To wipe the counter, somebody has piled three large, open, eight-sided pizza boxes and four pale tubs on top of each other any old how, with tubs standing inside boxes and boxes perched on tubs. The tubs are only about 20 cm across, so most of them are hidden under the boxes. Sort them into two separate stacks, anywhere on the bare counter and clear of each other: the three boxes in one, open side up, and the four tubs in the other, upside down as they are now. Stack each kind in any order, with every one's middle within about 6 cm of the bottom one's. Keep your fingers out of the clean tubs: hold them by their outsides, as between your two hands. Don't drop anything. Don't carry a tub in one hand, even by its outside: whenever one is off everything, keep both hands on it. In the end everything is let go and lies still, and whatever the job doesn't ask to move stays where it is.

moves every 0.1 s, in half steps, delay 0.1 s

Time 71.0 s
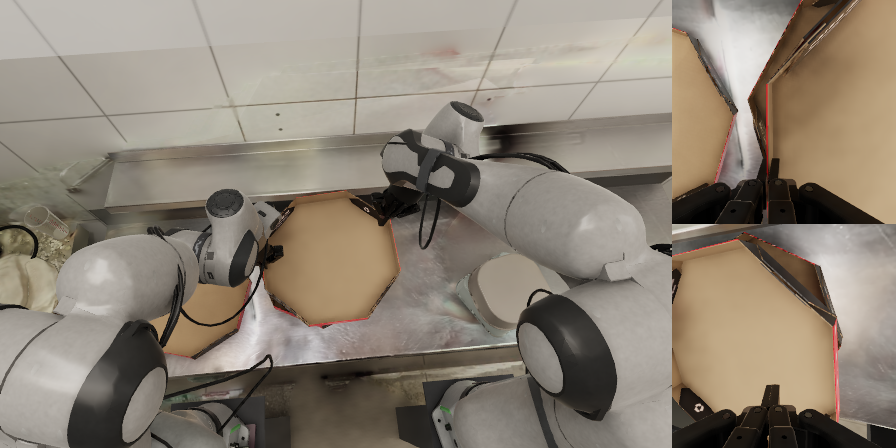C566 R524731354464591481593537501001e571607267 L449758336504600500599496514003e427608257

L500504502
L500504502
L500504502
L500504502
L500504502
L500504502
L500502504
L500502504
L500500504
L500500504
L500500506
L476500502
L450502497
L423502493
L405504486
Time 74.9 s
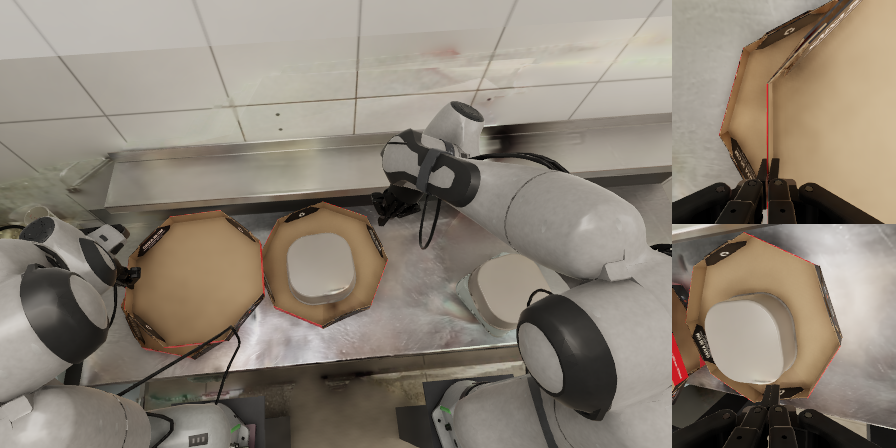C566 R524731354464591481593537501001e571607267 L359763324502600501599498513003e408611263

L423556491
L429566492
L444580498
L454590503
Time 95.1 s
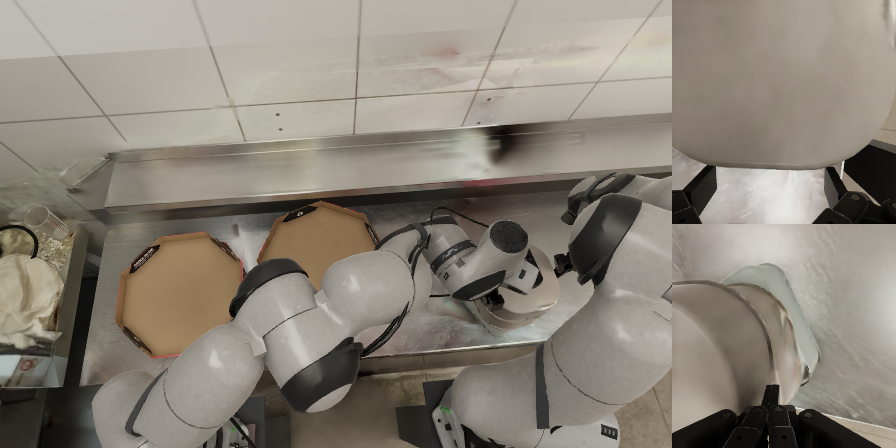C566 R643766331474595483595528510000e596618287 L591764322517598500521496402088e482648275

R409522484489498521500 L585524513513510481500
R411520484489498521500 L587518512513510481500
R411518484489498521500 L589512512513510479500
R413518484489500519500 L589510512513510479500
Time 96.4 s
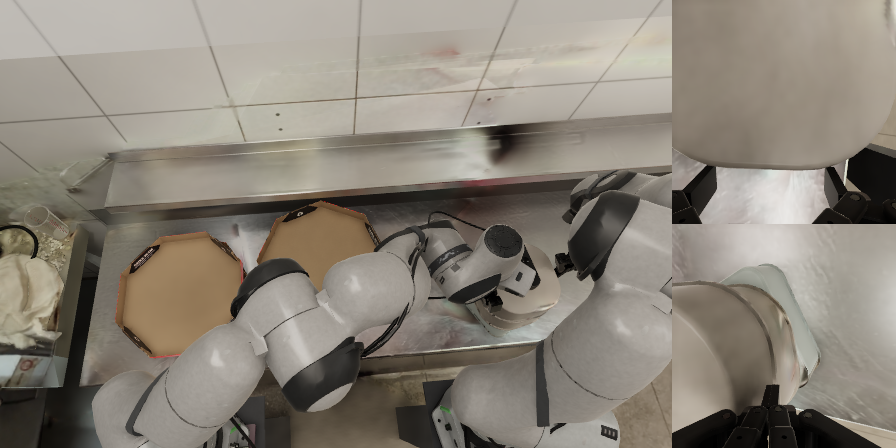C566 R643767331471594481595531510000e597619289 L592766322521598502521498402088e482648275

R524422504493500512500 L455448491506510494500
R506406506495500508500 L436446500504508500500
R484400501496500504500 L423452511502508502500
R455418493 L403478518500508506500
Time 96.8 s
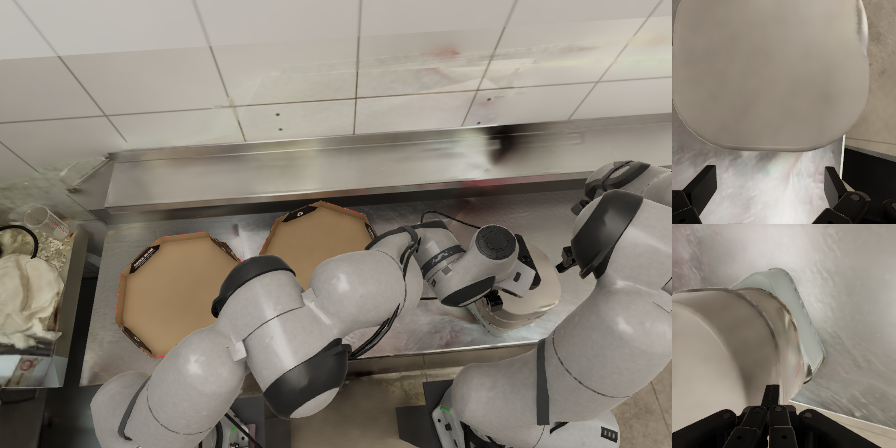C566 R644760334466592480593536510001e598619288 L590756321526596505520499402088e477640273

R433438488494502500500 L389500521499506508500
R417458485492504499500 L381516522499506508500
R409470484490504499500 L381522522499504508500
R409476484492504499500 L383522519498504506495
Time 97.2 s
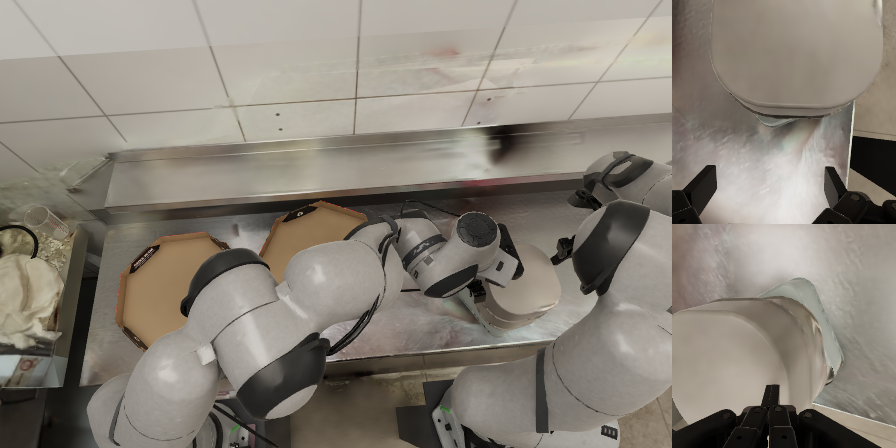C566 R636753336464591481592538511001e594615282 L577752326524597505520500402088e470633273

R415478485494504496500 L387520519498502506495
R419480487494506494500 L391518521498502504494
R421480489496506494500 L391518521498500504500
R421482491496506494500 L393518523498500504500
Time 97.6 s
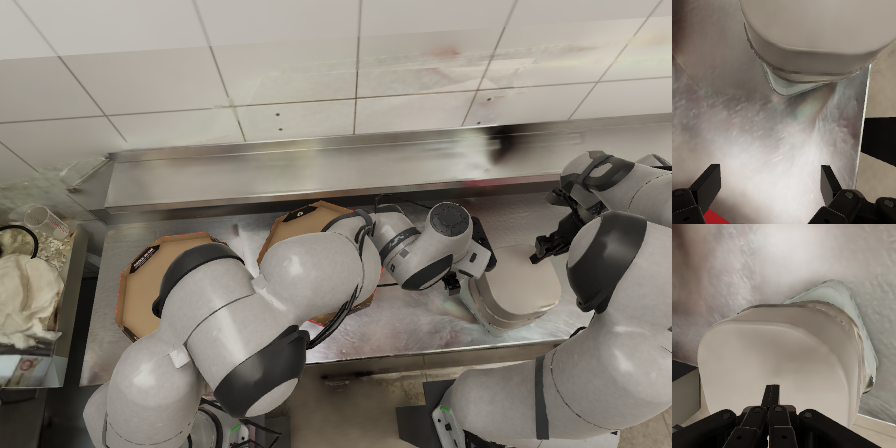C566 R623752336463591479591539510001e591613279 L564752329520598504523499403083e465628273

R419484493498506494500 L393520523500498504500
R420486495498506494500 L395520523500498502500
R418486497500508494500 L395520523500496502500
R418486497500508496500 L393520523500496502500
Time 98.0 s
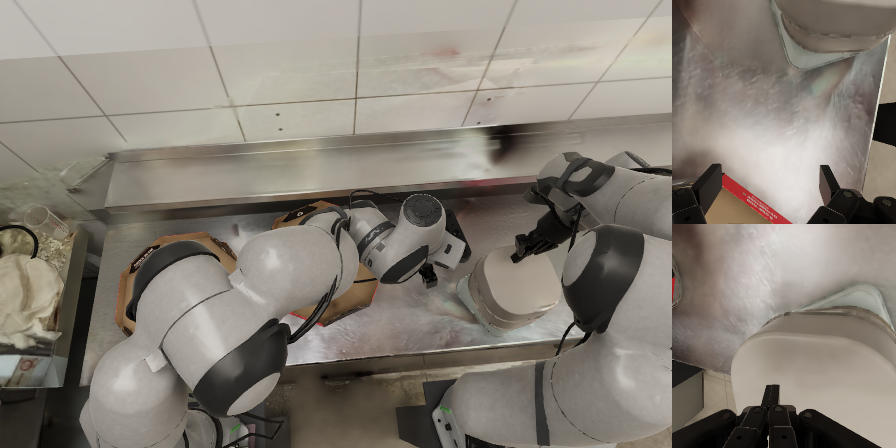C566 R611751336464591478592539510001e587611275 L551753333518598503527498404081e459624273

R418486499500508496500 L393518525500494504500
R418486499500510496500 L393518525500494504495
R418488501500510496500 L395516527500492504495
R418488501500510498500 L395518527500492504494
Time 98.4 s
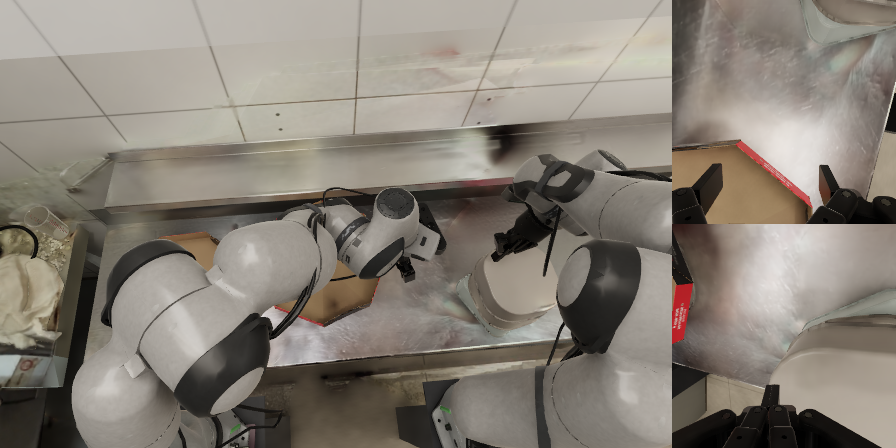C566 R597750338464591478592538509001e584609271 L535754337515599503533498406078e453621272

R418488501500508498500 L394518529500492504500
R418490501500508498500 L394518529500490504500
R418490501498508496500 L394518529500488502500
R418490501498508496500 L396518529500488502500
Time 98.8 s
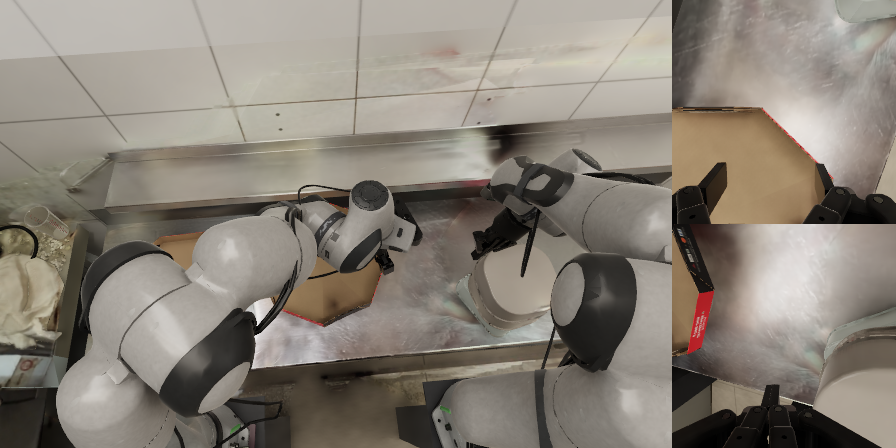C566 R584750339464591479592539508001e582608269 L522755342513599503541497409075e449619272

R418490503500508496500 L396518529500488502500
R420490503500508496500 L396518529500486504500
R420490503500510496500 L396518529500486504500
R420490503500510498500 L397516527500484504494
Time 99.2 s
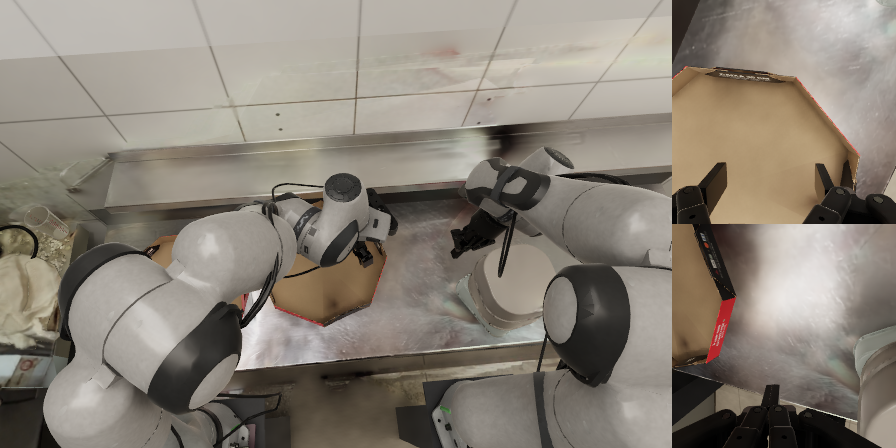C566 R571750340464591479592538507001e579608268 L508756346511599502550497413075e445617271

R420490503500508498500 L397516527498482504494
R420490503498508498500 L397516527498480504494
R420490503498508496500 L397516527498478504500
R420492505498508496500 L397516525498476504500
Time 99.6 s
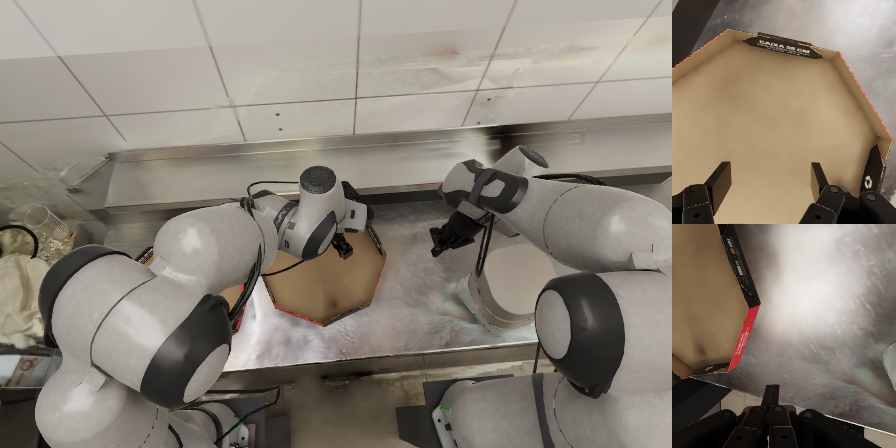C566 R558750341464591479592538506001e576607267 L494757351509600502559497419068e441616272

R420492505500508496500 L397516523496474504500
R420492507500508498500 L399516522496474504500
R420494507498508498500 L399516522496472504500
R420494509498508498500 L399516520496472504500
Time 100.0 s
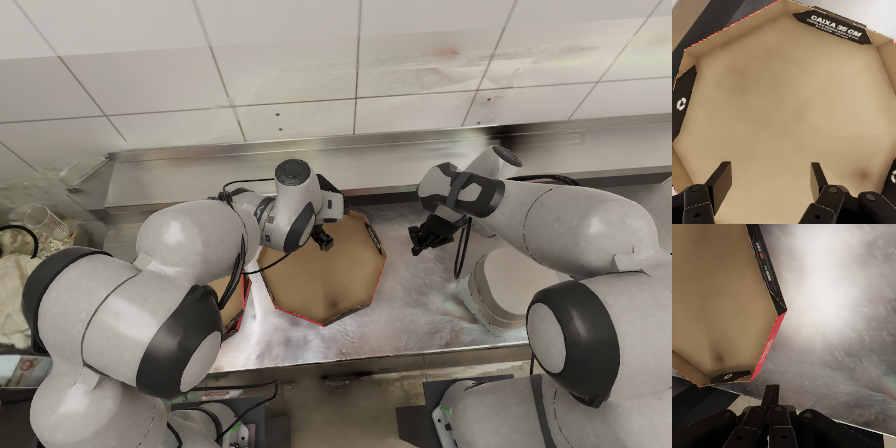C566 R545749342464591480592538506001e574607267 L480758355507600502570497428068e438616272

R421496511498508496500 L397516519494470504495
R419496515498508496500 L397516519494470502494
R417498517498508496500 L399516518494470502495
R441502516496506498500 L425514511494478502500
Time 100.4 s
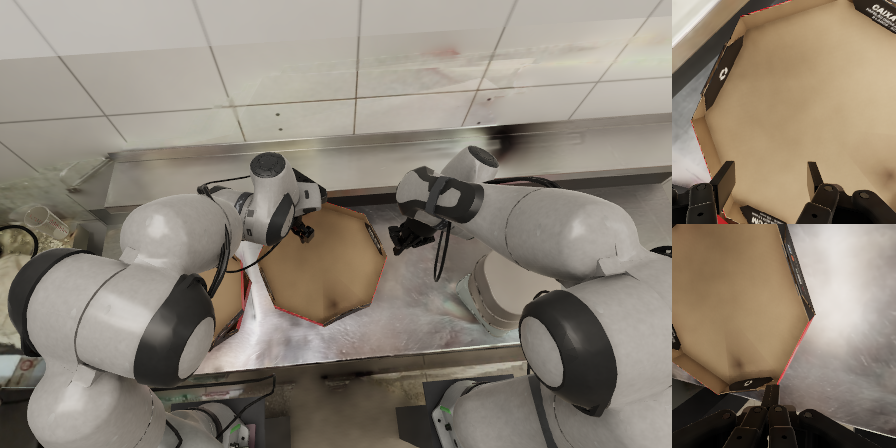C566 R535748342464591481592538505001e572607267 L468759359506600502579497439063e436616273

R447504515496506498500 L433516510494480502500
R453506517496508498500 L441516510494482502500
R453504517496508498500 L443516512494482502500
R461504515496506498500 L451516511496486502500
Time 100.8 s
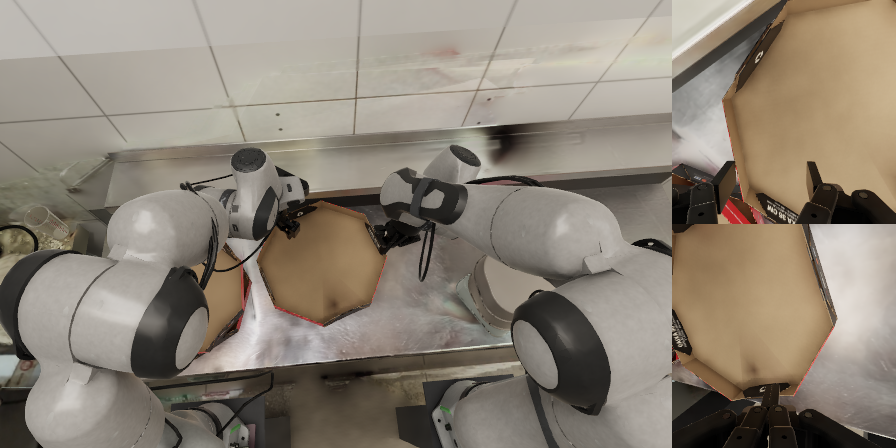C566 R525748342464591481592538504001e570608268 L457759361505600501587496450062e433616274

R465502514496506498500 L457516513496488502500
R469502514498506498500 L463516512496490502500
R471502514498506498500 L465516510496492502500
R473502512498506498500 L467516512496492502500
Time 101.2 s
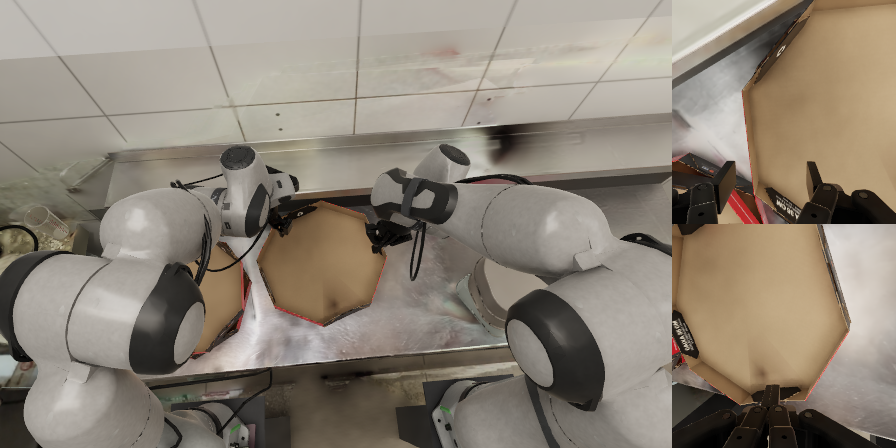C566 R521748343463591481592538504001e568609270 L452759362505600500590496457062e432616275

R475502512496506498500 L467518512496492502500
R477502512496506498500 L467518512496494502500
R477504512496506498500 L467520512496494502500
R481504511496506498500 L471520512496496504500
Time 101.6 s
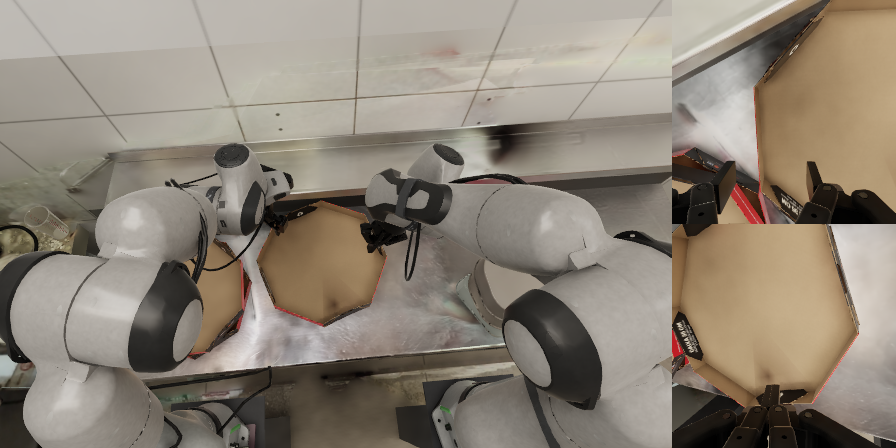C566 R518748343463591481592538503001e568609270 L449759363505600500592495461062e432616275

R485504511496506498500 L477520510496498504500
R489502511498506498500 L483520509
R491502511498506498500 L485522509
R493502508498504498500 L484522507
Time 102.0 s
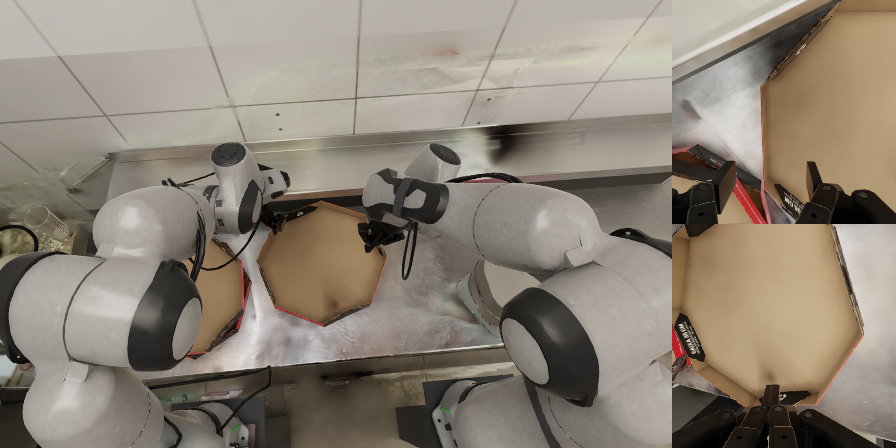C566 R517748344463591481592538503001e567609271 L448759363505600500593495463062e431616275

R493502508496504496500 L486520507
R494502506 L488516507
R496502504 L494508504
L496502502
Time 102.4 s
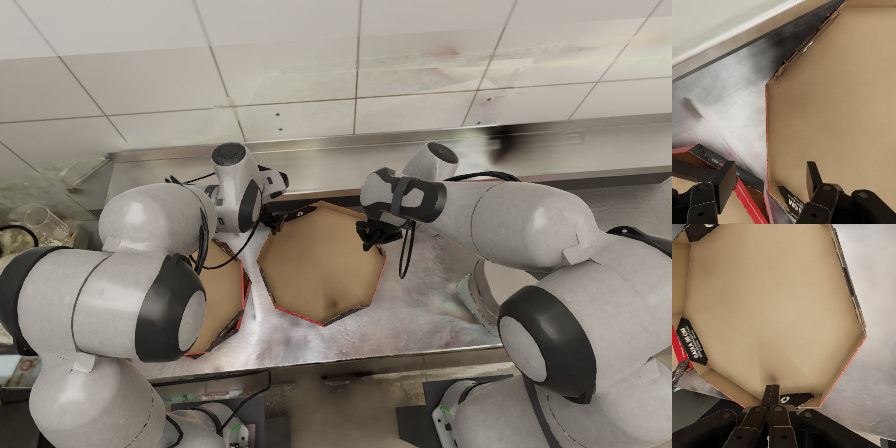C566 R515748345463591481593538501001e567609272 L446761364504600499593496463062e432617277

R504500500
R506500498 L500494498
R506498496 L500496498
R504498496 L500496498
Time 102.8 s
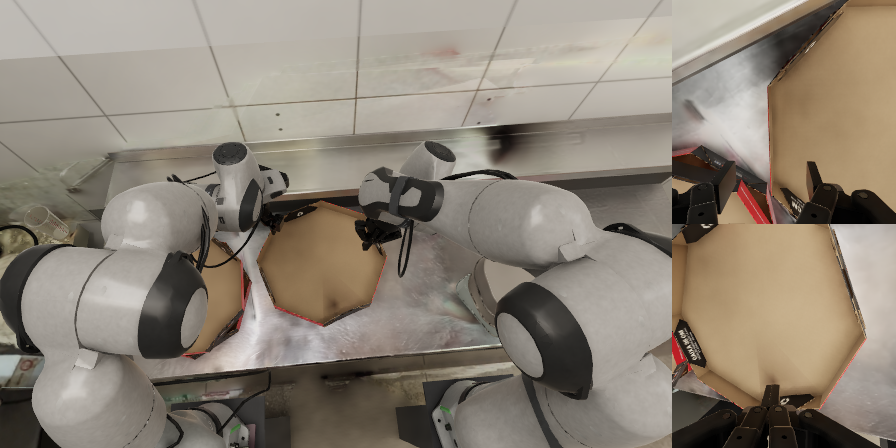C566 R515749345464591481593537500001e566610273 L446762365503600499593497462062e432618278

R504496496 L500496496
R502496496 L500496496
R502496496 L500496496
R502496498 L500496496
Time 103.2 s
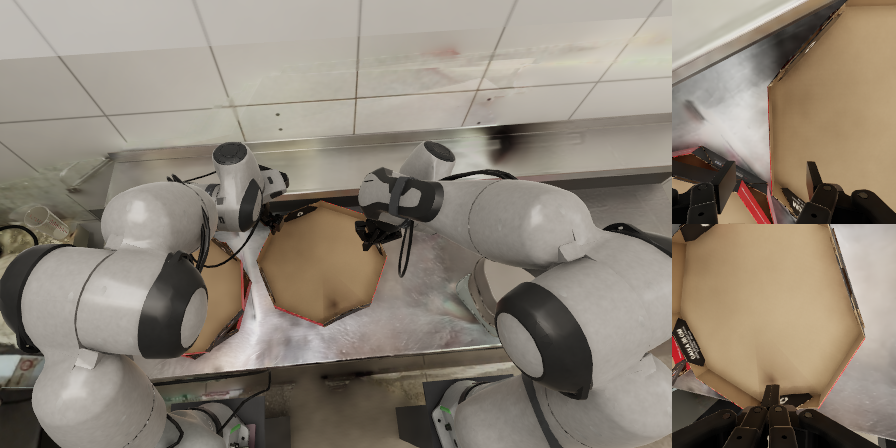C566 R515749345465591481593536501001e566610273 L446762365503600499592497462062e432618278

R502496500 L502496496
R502496500 L502496496
R504496500 L502496496
R504498500 L500498496
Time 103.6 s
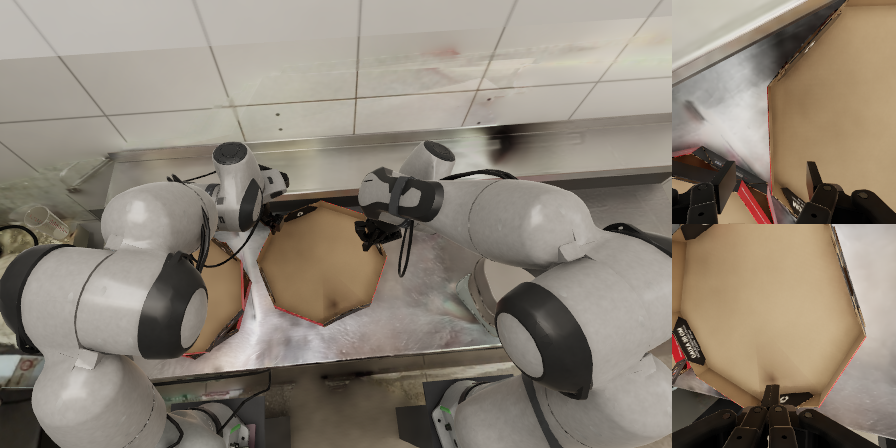C566 R515749345464591480593536501001e566610273 L446762365503600499592497462062e432618278

R504498500
hold
hold
hold
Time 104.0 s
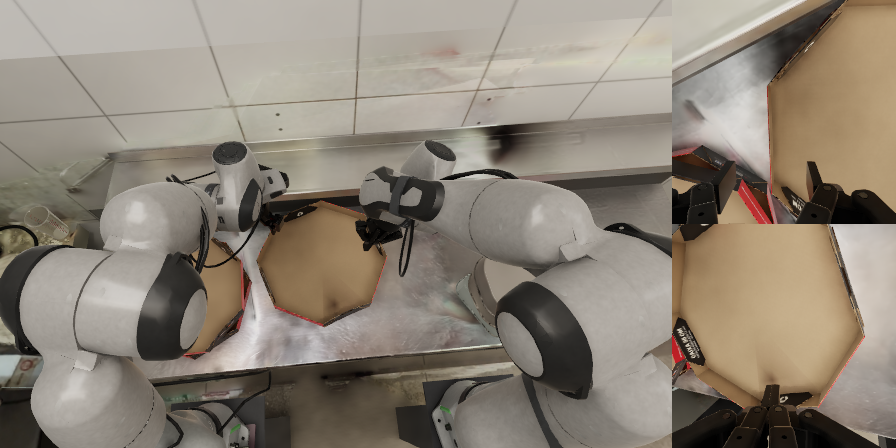C566 R516749345464591480593536500001e566610273 L446761365503600499592497462062e432617277

hold
hold
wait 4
L498524506500498498491
L497548508500498498491
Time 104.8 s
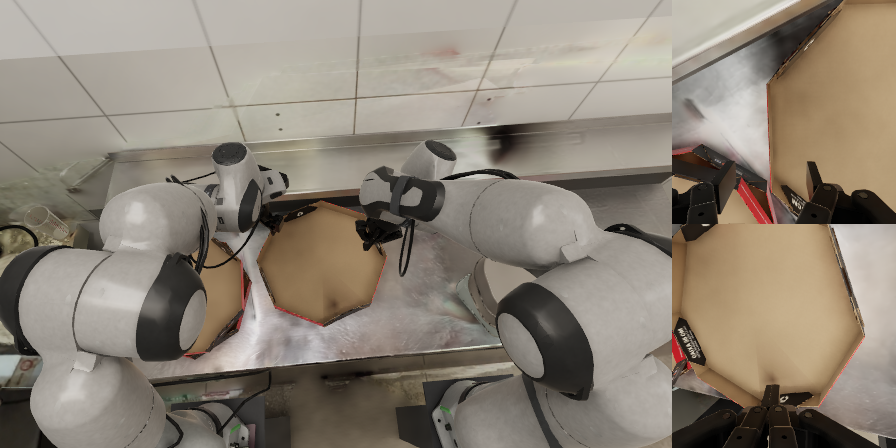C566 R515749345464591480593537501001e567610273 L446761364503600498592497462061e432617278

L497576510500498498486
L497600514500496498494
L499614514500496498489
L501618516500498498495
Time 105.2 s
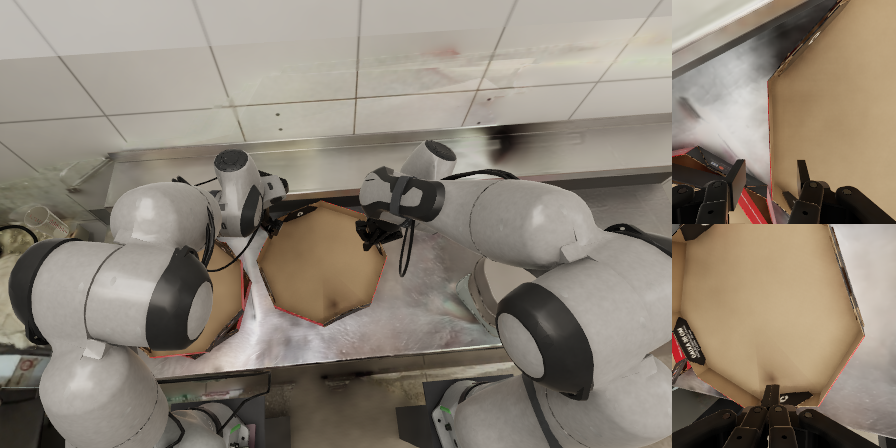C566 R516749345464591480593537501001e567610273 L445769363503600498593497463046e433620281

L505610520502498498489
L510602523502498496494
L512574523502498496460
L512550523502498496464
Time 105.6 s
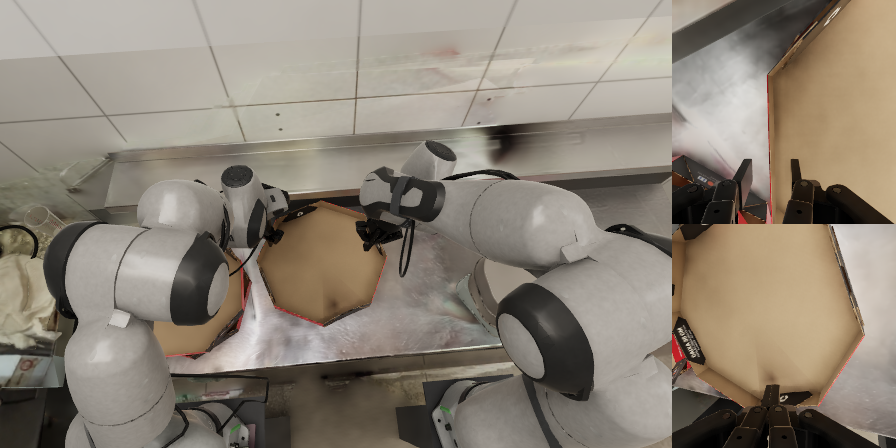C566 R516749345464591480593537501001e567610272 L444782363501600498593498463034e435627289

L511530521502498496466
L511520521502498494476
L511516519502498494486
L511518515500498494495
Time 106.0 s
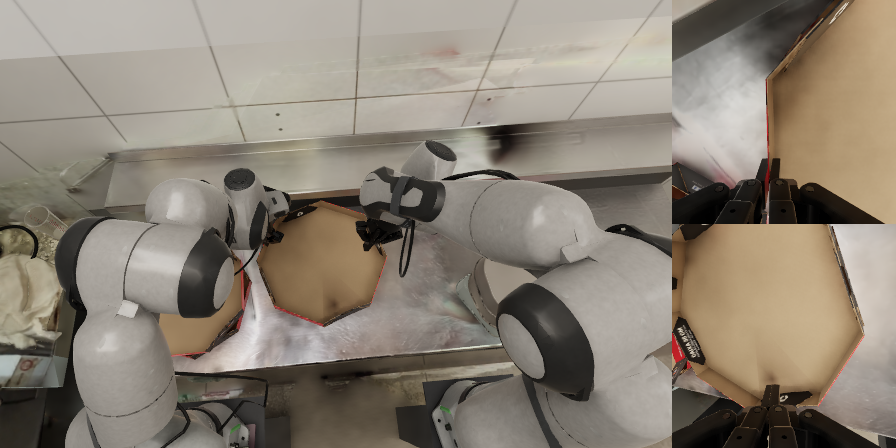C566 R516749345464591480593537501001e567610272 L444785363501600498593498463005e436629292

L508498501
L507476484
L508448463
L509422445
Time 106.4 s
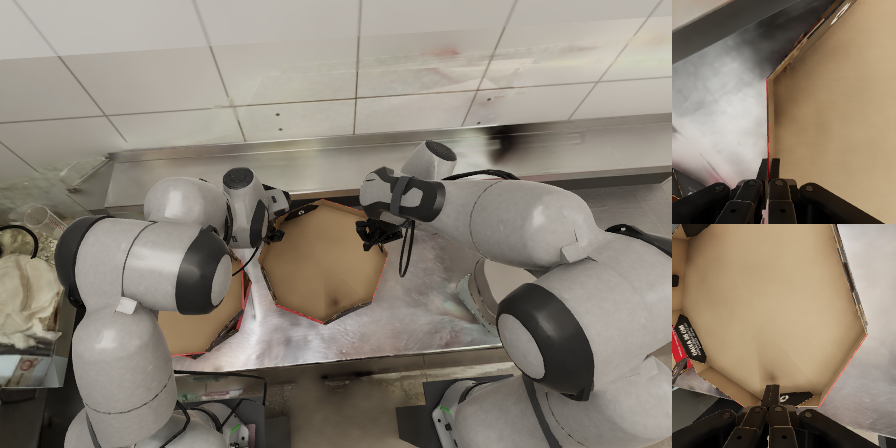C566 R516749345464591480593537501001e567610272 L445785365503600499593496463004e435629292

L507426447
L503440452
L501460460
L500476466
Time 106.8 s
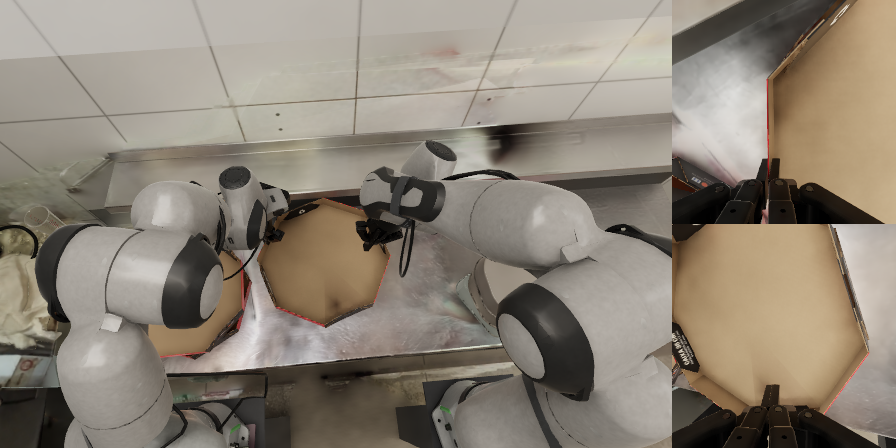C566 R516749345464591480593537501001e567610272 L446779362504600500593496463004e434625288

L500484470
L500484474
L501484478
L501486486
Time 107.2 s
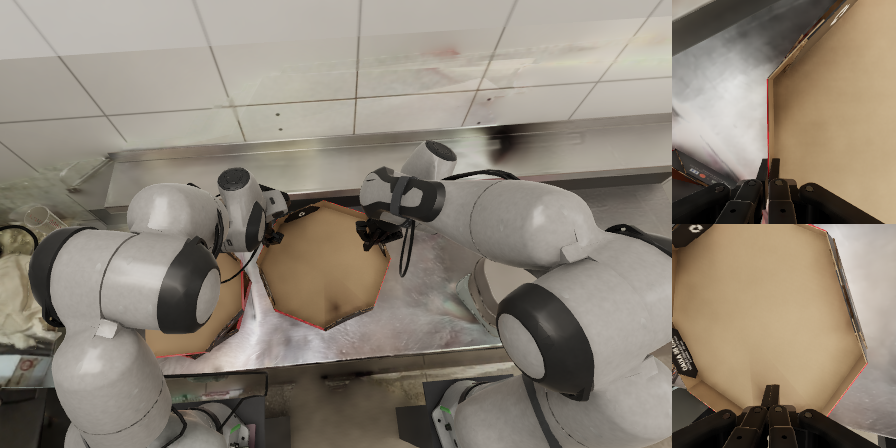C566 R516749345464591480593537501001e567610272 L446778359505600499593495463004e433623286

L497490492
L496496498
L494500502
L494504504
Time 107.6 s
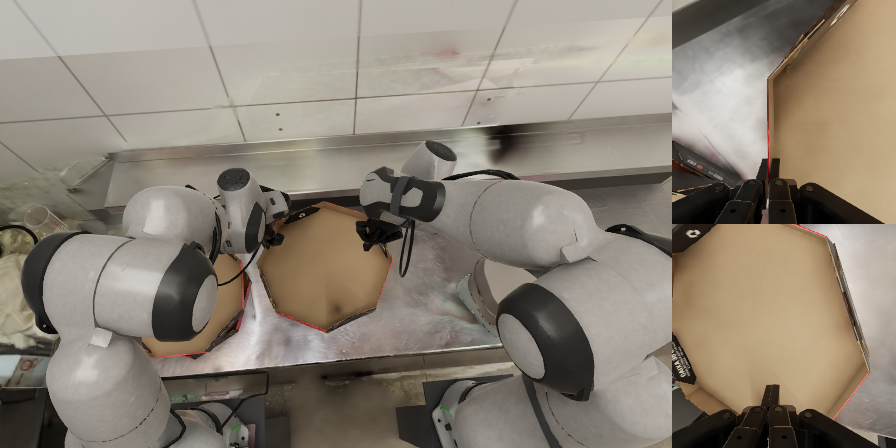C566 R516749345464591480593537501001e567610272 L447776358505600498593495464004e433622283

L496504504
L498504504
L500504504
L500504504
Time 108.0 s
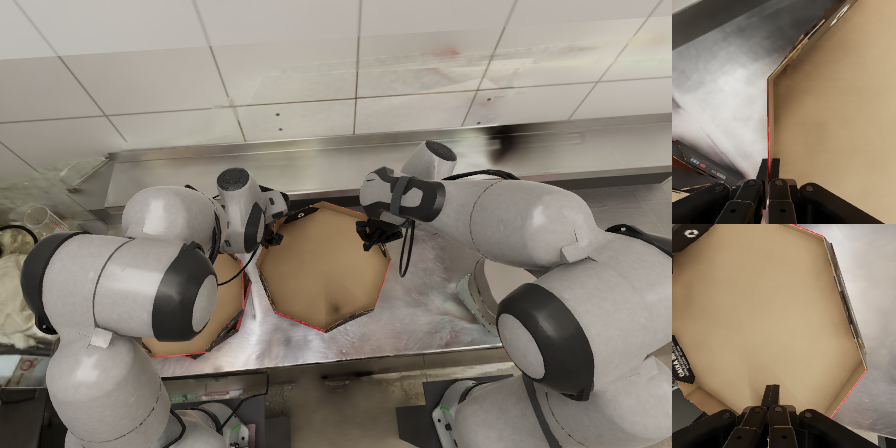C566 R516749345464591480593537501001e567610272 L446775358504600498593496464004e433622283

L500504504
L500504504
L500504504
L500504504
L500504504
L500504504
L500504504
L500502504
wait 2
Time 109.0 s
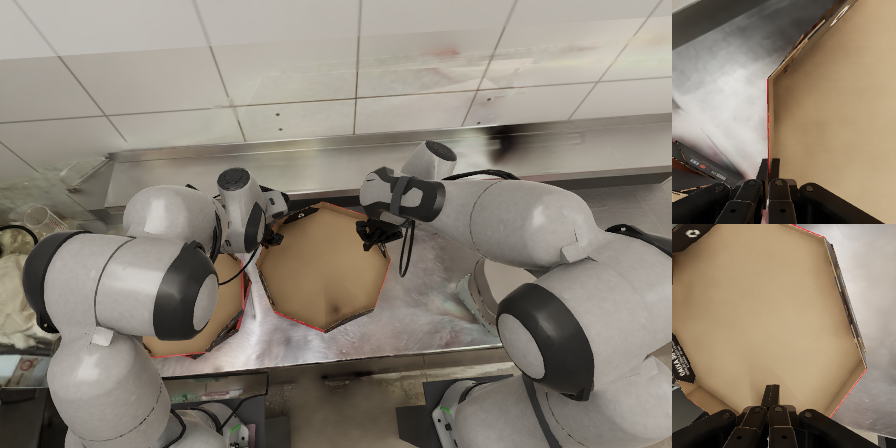C566 R516749345464591480593537501001e567610272 L446776358504600498593496464004e433622284

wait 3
L476498496
L451498491
L425498485
L406496478500500500496
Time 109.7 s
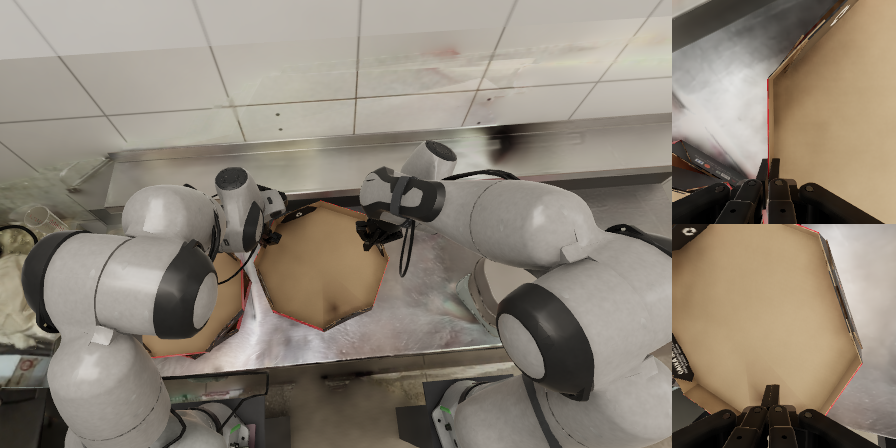C566 R516749345464591480593537501001e567610272 L444776358504600498593496465004e433622284

L400494472
L402490472
L406484472504502498496
L408482472
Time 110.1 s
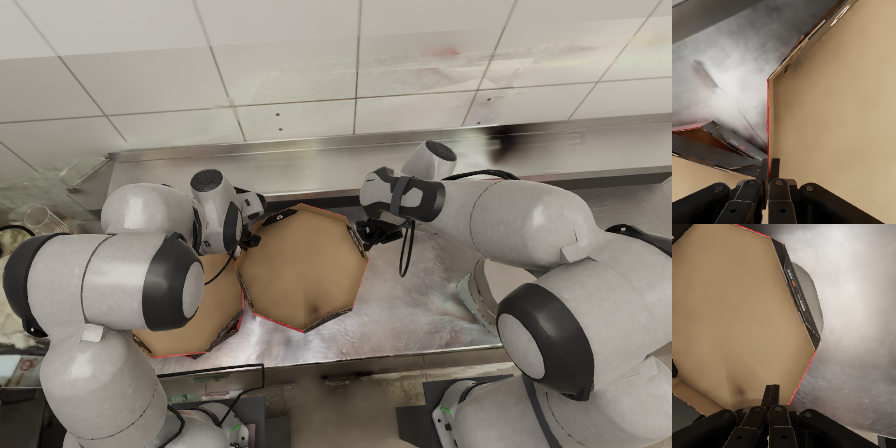C566 R516749345464591480593537501001e567610272 L428777356503600496594496467004e428622285

L410480472506502498496
L410480470
L410480470506502498496
L412480472
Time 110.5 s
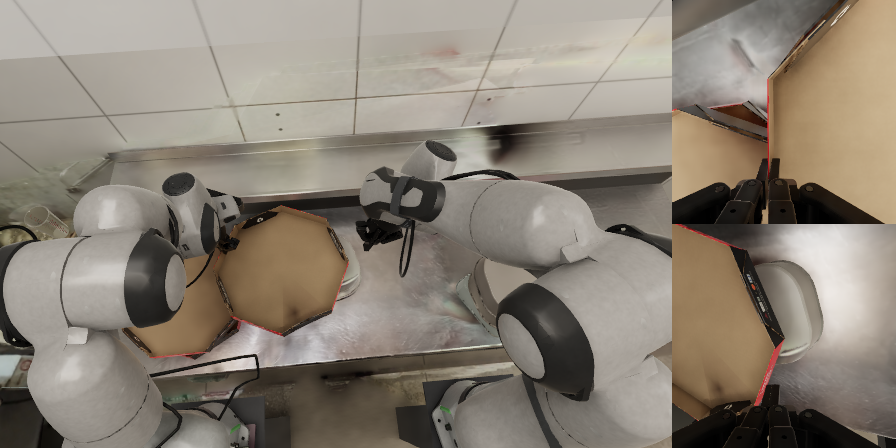C566 R516749345464591480593537501001e567610272 L414777354503600497595496468004e422621284

L412482472506500498496
L412482472
L412482472
L414484473504500498496
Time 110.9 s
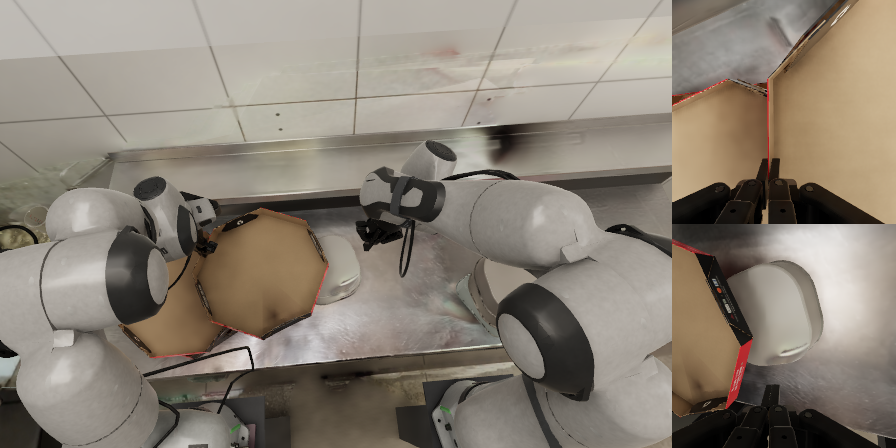C566 R516749345464591480593537501001e567610272 L400776351502600497595497469004e417620282

L414484473
L416484473
L416484475
L414484477504500496496
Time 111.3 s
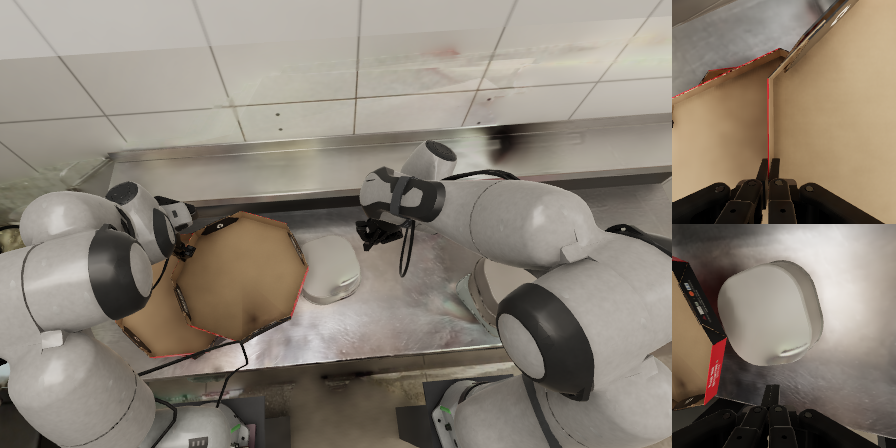C566 R516749345464591480593537501001e567610272 L387776348502600497595497470004e413620282

L415484479
L415486481
L417490481
L417494483502500494496
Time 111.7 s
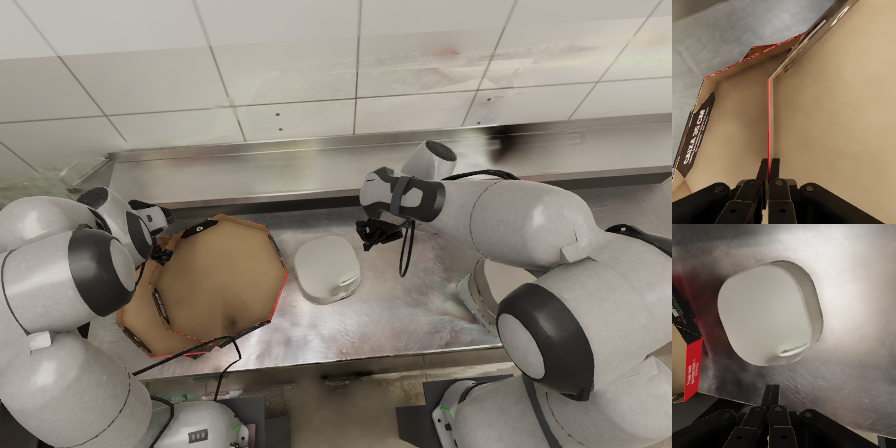C566 R516749345464591480593537501001e567610272 L373775345502600498596498471004e408620280

L417498483
L415502485
L415508485502500496496
L417510487
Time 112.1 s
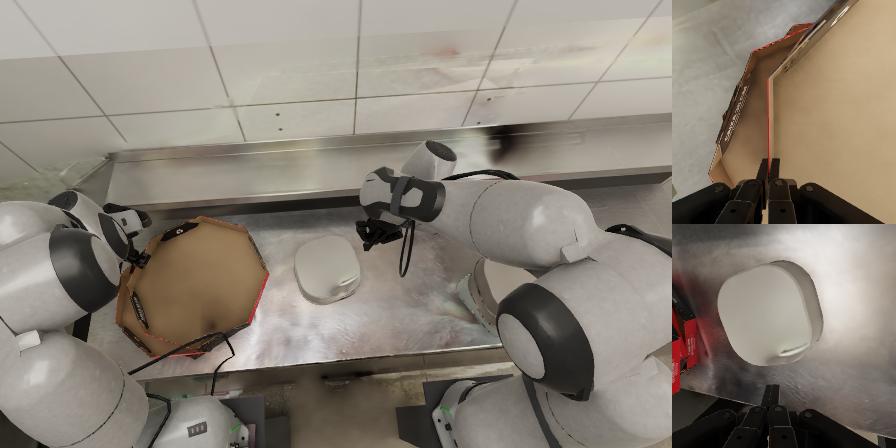C566 R516749345464591480593537501001e567610272 L359773342502600498596498472004e403620280

L443510492
L449516493
L458518495502500494496
L460520497
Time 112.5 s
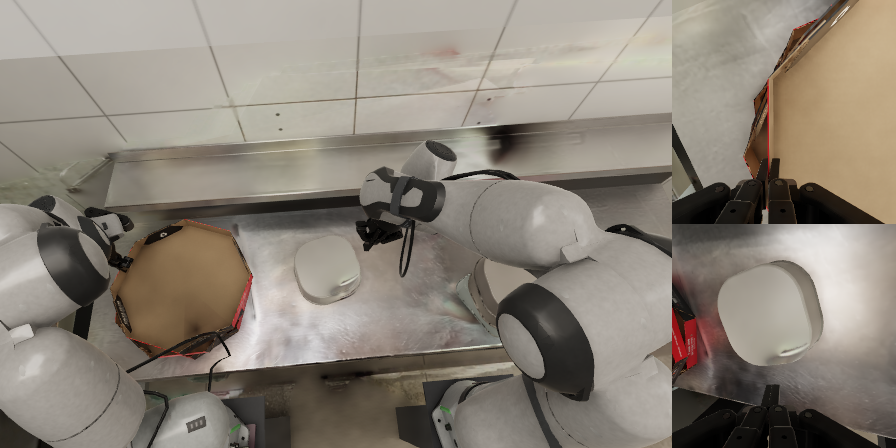C566 R516749345464591480593537501001e567610272 L347774340501600498596498473004e398623281

L468516496
L482522499
L494524502
L502526504502502496496
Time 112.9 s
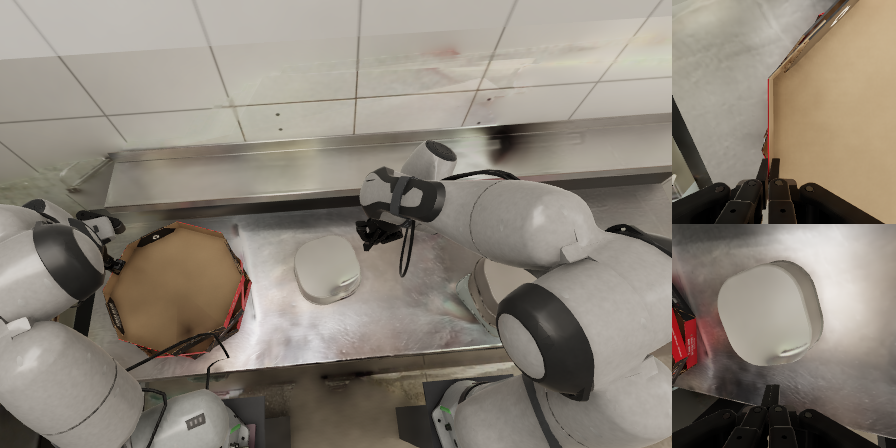C566 R516749345464591480593537501001e567610272 L341777339502600498597498474004e395625282

L504526506504502496496
L504526506504502496496
L505526508506502496496
L505526510506502498496
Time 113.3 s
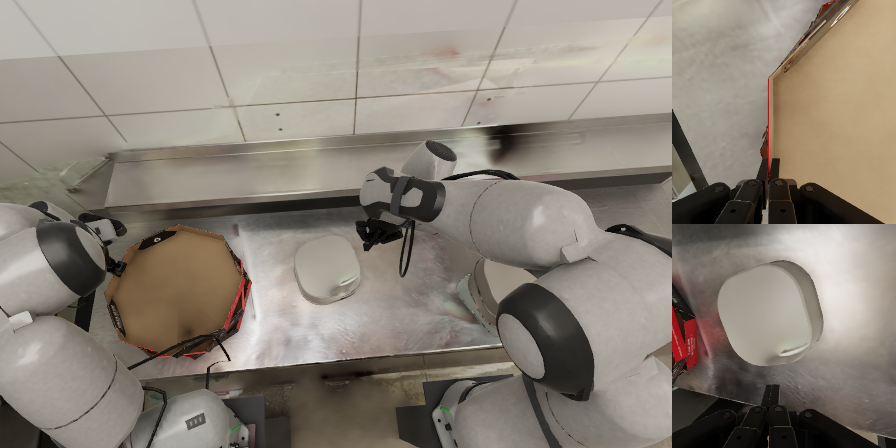C566 R516749345464591480593537501001e567610272 L341780338502600497597497474004e394627284

L505522510506502498496
L505518510506502498496
L505516510506502498496
L507514510506502498496
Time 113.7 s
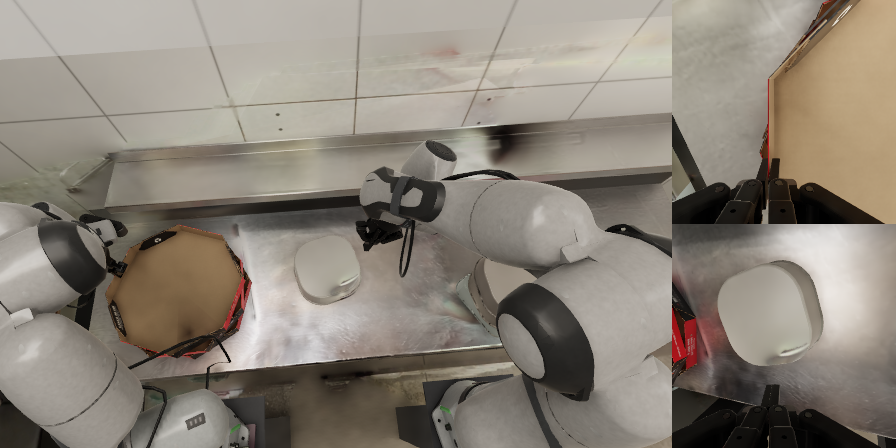C566 R516749345464591480593537501001e567610272 L341781338503600496597496474004e394628285

L507514510506502498496
L507512510506502498496
L504512506506502498496
L504510504
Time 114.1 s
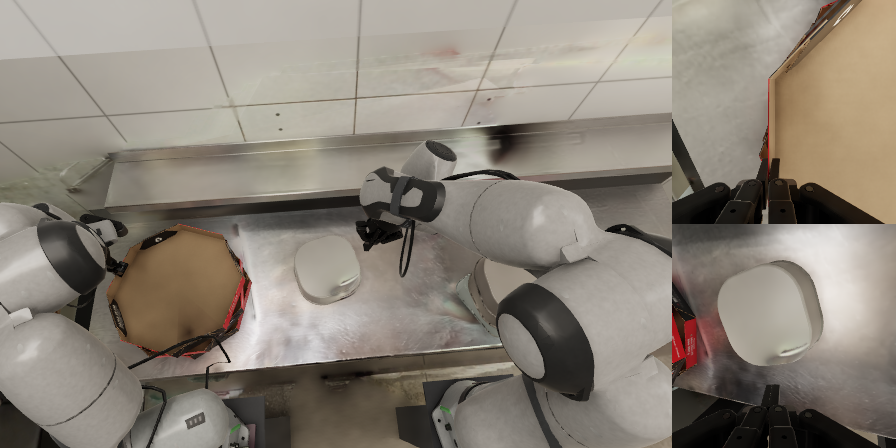C566 R516749345464591480593537501001e567610272 L341782339503600498596496474004e393628285

L504508504
L504506502
L504506502
L504506502
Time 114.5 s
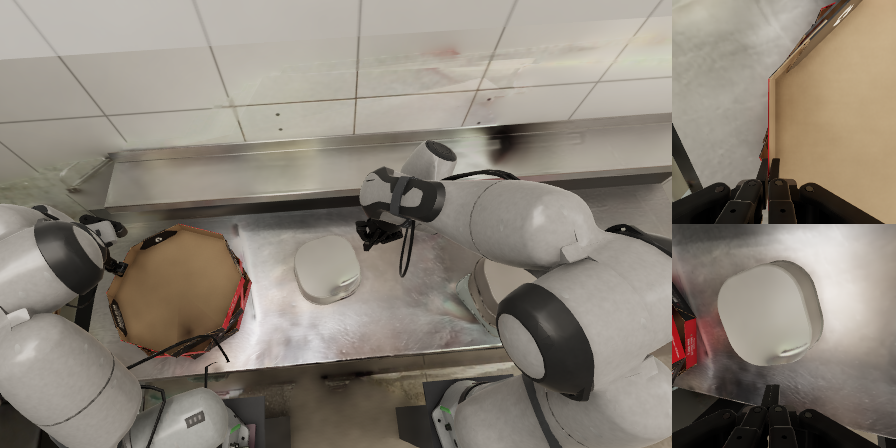C566 R516749345464591480593537501001e567610272 L341782339504600499596496473004e392628285

L504506502
L504504500
L504504500
L504504500500500500526
L504504500500500500526
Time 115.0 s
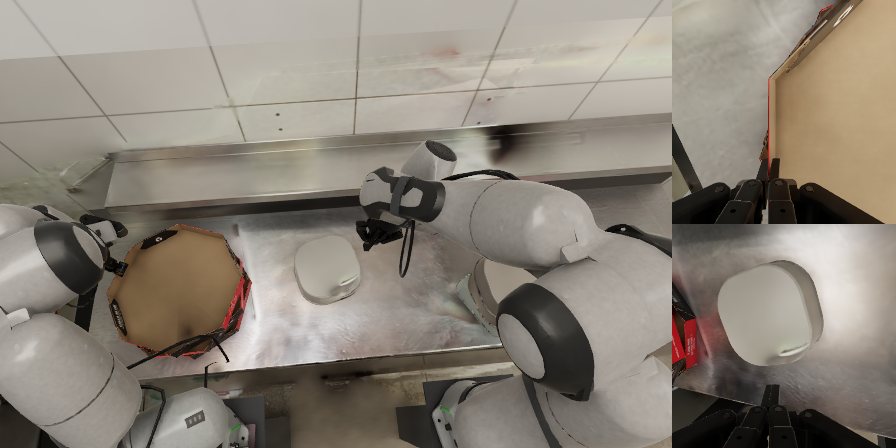C566 R516749345464591480593537501001e567610272 L341782339504600499596496473004e392629285

L504504500500500500525
L500500498500500500516
L496494498500500500507
L496490498
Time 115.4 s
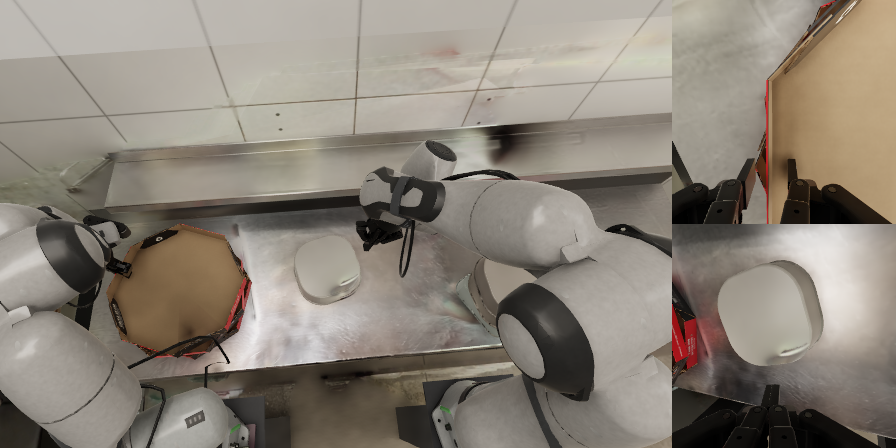C566 R516749345464591480593537501001e567610272 L342784339504600499596496473030e392629286

L496490498
L498490498
L498492498
L500492496
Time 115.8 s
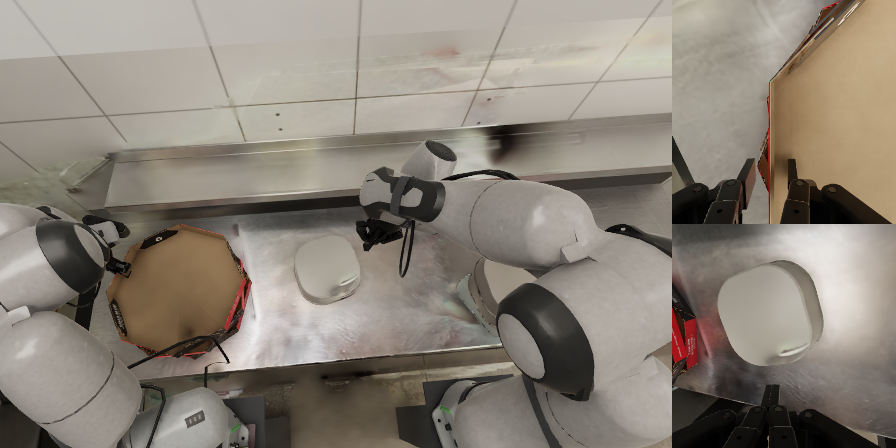C566 R516749345464591480593537501001e567610272 L342784340504600499596496473030e392629286

L502494496
L502494496
L504466494498500500510
L504438494498500500510
